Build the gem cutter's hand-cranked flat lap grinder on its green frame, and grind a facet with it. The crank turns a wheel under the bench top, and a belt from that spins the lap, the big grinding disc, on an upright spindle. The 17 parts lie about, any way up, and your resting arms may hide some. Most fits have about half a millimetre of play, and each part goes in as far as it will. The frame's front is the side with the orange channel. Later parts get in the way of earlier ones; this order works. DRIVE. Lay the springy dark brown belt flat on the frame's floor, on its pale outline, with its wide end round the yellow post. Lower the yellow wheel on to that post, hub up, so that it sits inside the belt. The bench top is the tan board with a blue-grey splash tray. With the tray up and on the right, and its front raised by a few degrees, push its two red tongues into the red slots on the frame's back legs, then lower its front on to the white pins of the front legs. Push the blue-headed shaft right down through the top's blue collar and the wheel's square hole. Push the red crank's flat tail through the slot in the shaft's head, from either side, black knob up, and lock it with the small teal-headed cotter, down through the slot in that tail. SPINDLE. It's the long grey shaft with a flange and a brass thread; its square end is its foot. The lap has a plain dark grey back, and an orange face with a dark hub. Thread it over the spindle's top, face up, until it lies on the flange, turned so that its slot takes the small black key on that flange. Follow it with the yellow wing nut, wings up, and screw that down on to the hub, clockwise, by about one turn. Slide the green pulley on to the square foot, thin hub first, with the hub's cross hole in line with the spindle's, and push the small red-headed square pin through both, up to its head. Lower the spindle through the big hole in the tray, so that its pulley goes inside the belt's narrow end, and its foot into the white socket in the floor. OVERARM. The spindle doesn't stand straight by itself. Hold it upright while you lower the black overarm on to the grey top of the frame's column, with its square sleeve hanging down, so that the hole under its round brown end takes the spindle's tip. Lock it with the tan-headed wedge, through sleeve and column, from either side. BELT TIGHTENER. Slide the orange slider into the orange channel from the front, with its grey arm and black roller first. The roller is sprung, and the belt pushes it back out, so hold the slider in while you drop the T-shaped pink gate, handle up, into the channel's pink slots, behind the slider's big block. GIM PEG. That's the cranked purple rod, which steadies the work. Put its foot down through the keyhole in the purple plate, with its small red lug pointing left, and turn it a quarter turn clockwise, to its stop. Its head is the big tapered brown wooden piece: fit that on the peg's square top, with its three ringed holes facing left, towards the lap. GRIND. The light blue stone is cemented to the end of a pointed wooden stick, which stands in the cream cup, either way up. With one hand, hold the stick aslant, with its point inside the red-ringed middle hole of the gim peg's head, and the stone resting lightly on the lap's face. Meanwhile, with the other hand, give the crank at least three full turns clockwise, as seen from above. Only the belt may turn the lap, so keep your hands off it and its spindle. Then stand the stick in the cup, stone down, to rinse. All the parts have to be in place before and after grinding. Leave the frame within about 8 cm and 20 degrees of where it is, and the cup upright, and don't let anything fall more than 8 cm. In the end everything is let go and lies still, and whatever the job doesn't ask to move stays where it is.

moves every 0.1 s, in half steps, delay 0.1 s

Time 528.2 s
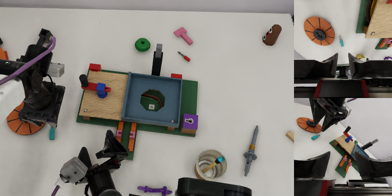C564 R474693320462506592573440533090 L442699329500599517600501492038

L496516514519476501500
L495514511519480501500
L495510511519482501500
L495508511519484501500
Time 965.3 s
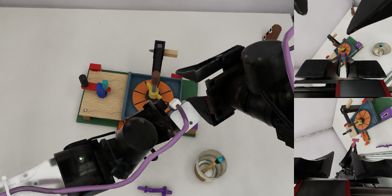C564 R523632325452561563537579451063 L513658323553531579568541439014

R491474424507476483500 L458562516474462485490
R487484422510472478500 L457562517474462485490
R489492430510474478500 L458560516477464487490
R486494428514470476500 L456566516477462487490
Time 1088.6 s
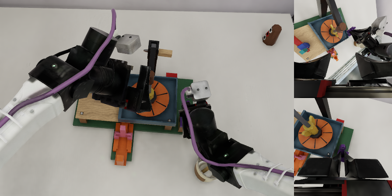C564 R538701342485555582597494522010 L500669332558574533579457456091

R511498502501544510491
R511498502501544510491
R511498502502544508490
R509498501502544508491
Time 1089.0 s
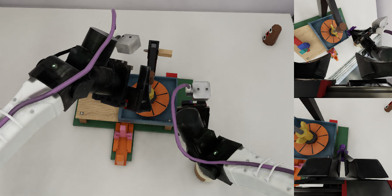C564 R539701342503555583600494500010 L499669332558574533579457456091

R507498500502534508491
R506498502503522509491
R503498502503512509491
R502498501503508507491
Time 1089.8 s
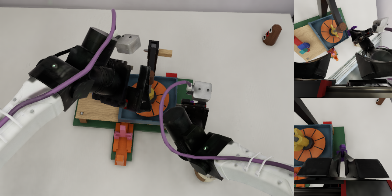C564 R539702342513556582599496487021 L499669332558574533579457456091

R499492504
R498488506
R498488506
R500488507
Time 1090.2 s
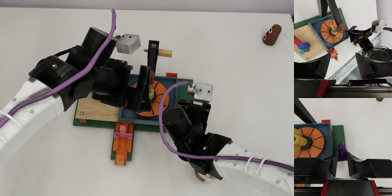C564 R540703341514557581599497486032 L499669332558574533579457456091

R499488504
R499486502
R499488502
R500488500
R500490500
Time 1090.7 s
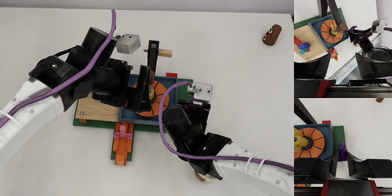C564 R539702341514556582599497486032 L499669332558574533579457456091

R500490500
R500490500
R500490500
R500490500
R500492500
R500494500
hold
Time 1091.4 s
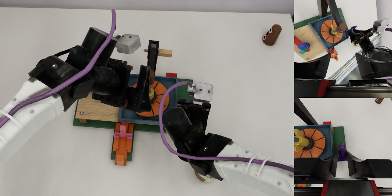C564 R539701341513555582599497486032 L499669332558574533579457456091

hold
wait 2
R496490481 L511490502489494491500
R493478460 L519480503478486483500
R500462486494502501534 L526476505470482477500
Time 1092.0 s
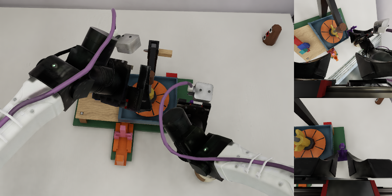C564 R539700341513554583599497487032 L500669333559574533579456458091

R514454519487506501534 L529478500463482473500
R522460543483508501525 L524486489463486476500
R528474559480506501500 L522488486462488477500
R528498559475498498500 L522486486464490478500
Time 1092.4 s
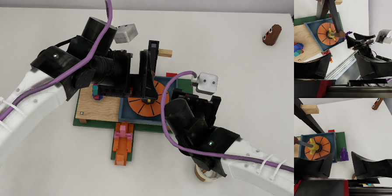C564 R539688345513553584598503482064 L504666336563571530577443473091

R528512567472494496500 L522482488464490478500
R519518551474492495500 L517488485471492483500
R518516553477488499500 L514490483468492483500
R521516555478488500500 L514490483466492482500
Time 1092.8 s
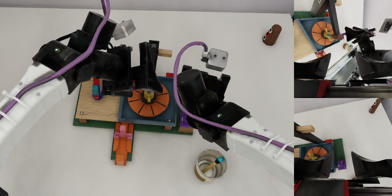C564 R544685354515558580598501480064 L506663337567569527574435482091

R528514569480488501500 L515488488465490481500
R526516558483490501500 L512490489470494484500
R525520555484488502500 L515488488468494483500
R527520557484486502500 L515486488468494483500
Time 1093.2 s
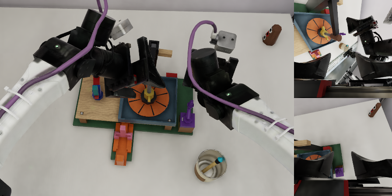C564 R551684365515561578598501481064 L508662338571567523569428495091

R534516571486486503500 L517484489465492481500
R528516559488490504500 L511488488470494484500
R532520557489488505500 L509490489468494483500
R533522555491486503500 L511486491466494482500
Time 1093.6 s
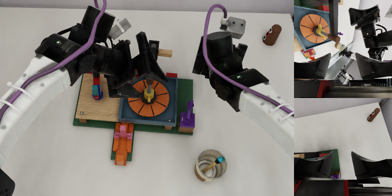C564 R557684373514563577598501482064 L510661339573565520565424506091

R542522567492486504500 L513484494465494481500
R536520558494488506500 L513486494470496484500
R539520560497488505500 L512486493468496483500
R537518563498486506500 L512486493468496483500
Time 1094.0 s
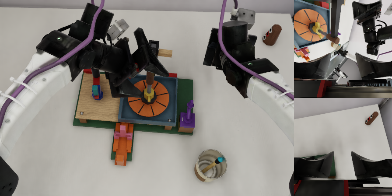C564 R566686381512565575599500484064 L511659341577562516559422519091

R547516574503486507500 L511486495465494481500
R537514563503488507500 L509488494470496484500
R542518559503488507500 L511488495468496483500
R542518559504486505500 L511486498469496482500
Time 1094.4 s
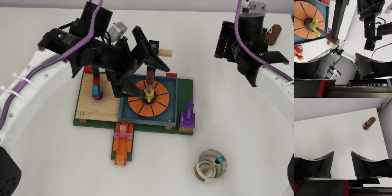C564 R573687388511565575599501485065 L512659342579560512555422531091

R554518570506486506500 L512486501466496479500
R543520558504488505500 L508488498471498483500
R552524556505490503500 L507490500471498483500
R549526552507488504500 L507490500469498482500
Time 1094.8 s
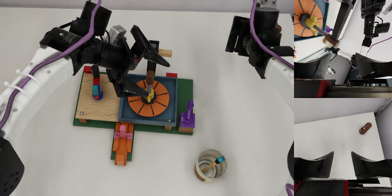C564 R584689395511565576599500486065 L513659344582557508548424544091

R558526560509486504500 L508488503466496479500
R547524553507486504500 L507490500471498483500
R556528549508488503500 L506498499470498484500
R556528549509488504500 L504504498468498483500
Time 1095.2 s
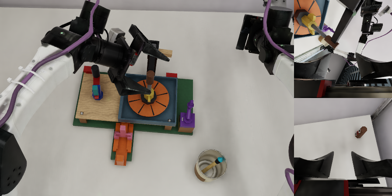C564 R591692400509563577599500488065 L513658347585553506542426553091

R563532554511486502500 L504510501463498483500
R551528546509488504500 L502512497467500485500
R556534542511488502500 L501516491472502488500
R555536539511488502500 L501514484478504493500
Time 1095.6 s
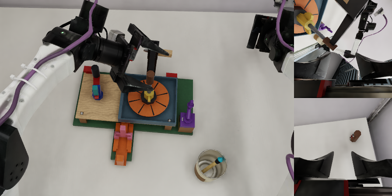C564 R603697405509562578599499489065 L514658350588548504536430562091

R559538544512486501500 L499510480484506494500
R551536539511488502500 L499510480486506496500
R545536533509488501500 L498510482486506496500
R533532529509488501500 L498510484488504497500
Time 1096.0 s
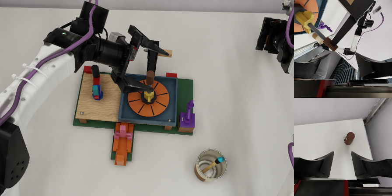C564 R612703408509560579599498490065 L514658349589546501535431564091

R527526532511488502500 L498508489491502499500
R523526530511488502500 L497504493
R522526524508490503500
R519522522508490503500
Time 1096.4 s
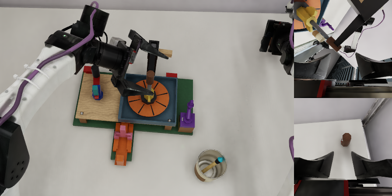C564 R615706410508558581600497492065 L514659347589545499535433566091

R516518523507490504500
R514518522507490504500
R516518520507492504500
R515522517505492503500
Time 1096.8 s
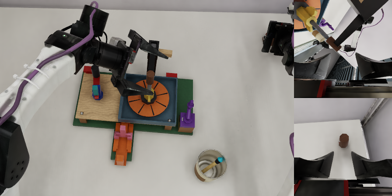C564 R618708412508557582600497493065 L514659348589545499535433566091

R512520515505492503500
R507516514504492505500
R503512514504492505500
R503510514504492505500
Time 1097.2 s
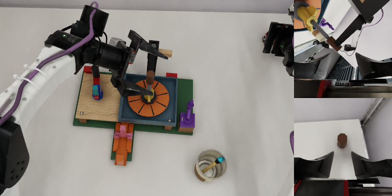C564 R619709412508557582600497493065 L513659347589546498535434566091

R503510514504492505500
R502514511504492505500
R502514508502494504500
R499510504
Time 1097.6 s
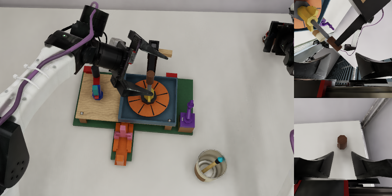C564 R620710413506556583600498495065 L513659347589546498535434566091

R498500503
R497492505
R498490503
R499494502
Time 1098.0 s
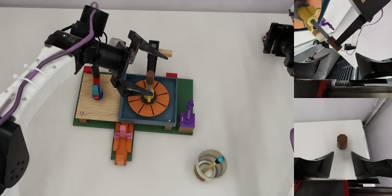C564 R619711414504556583600499496065 L513659347589546498535434566091

hold
hold
R497508515500502500500
R494516530
R494520537502504501500
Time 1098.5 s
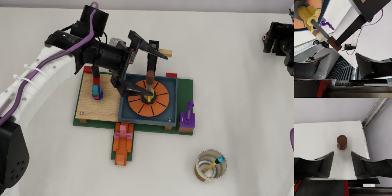C564 R620709416504554584600499496065 L513659347589546498535434566091

R497534529496506502500
R493538522493504503500
R492530519496504502500
R492524512495504504500
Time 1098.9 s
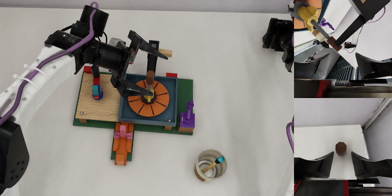C564 R621712421504553585600498496065 L513659347589546498535434566091

R494526506493504503500
R494526508492504504500
R493528510492504504500
R492532509491504503500
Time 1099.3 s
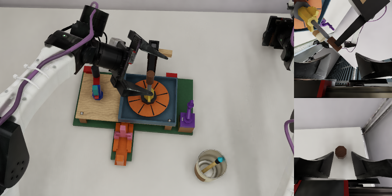C564 R621712424505551586600497496065 L513660347589546499535434566091

R489534502489504505500
R489534495489504505500
R488530492489504505500
R489526491489504505500
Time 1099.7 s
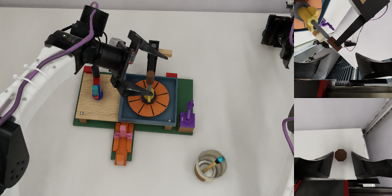C564 R621713425505551586600497496065 L513660347589546499535434566091

R491526492489504505500
R489526491489504505500
R491524492492504504500
R493518493493504503500
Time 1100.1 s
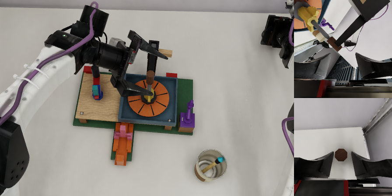C564 R620715425505554584600498495065 L513660347589546499535434566091

R496512495
R501508496
R502504497
R504504498
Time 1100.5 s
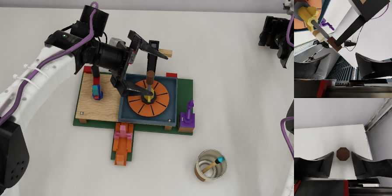C564 R620716424506555583600499494065 L513660347589546499535434566091

R501502498
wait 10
R501502498500498500460
R501502498500498500460
R500500500500500500460
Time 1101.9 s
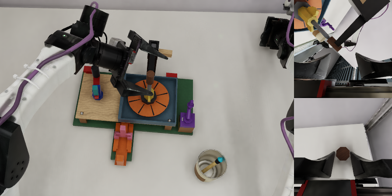C564 R620716424506555583600499494043 L513659347589546499535434566091

R499498502500498500460
R499500502502498501460
R502498501500500500460
hold
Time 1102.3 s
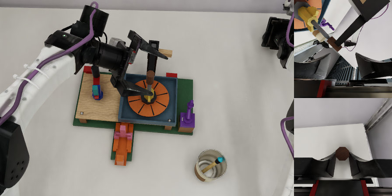C564 R620716424506555583600499493043 L513659347589546499535434566091

R496498502
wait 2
R479474498
R462448496
R439436491498500503490
R415426484
R396414479497500505490
R417414483
R432404483504506501490
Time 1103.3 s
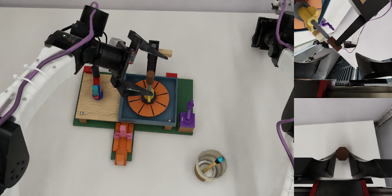C564 R605715422501561579600501497043 L513659347589546499535434566091

R442400478506510499490
R439400469506512499490
R455404477507512500490
R443400477507510500490
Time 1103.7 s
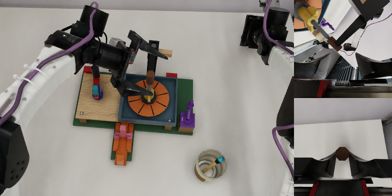C564 R595710418503563578600501496044 L513659347589546499535434566091

R437402472507508500490
R435406461506510499490
R448414466507510500490
R447410464509510501490
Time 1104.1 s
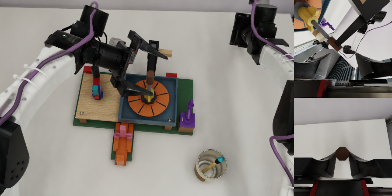C564 R584705414503564577600501496044 L513659347589546499535434566091

R447410460509510501490
R444412451507512500490
R453416459507510500490
R451414455508510498490
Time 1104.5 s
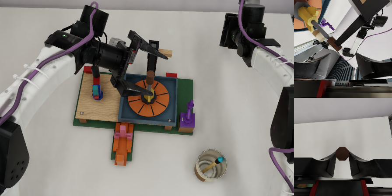C564 R574700409503564576600501495044 L513659347589546499535434566091

R454416450508510498490
R452422439506512499490
R461426450507510500490
R459422446510510499490
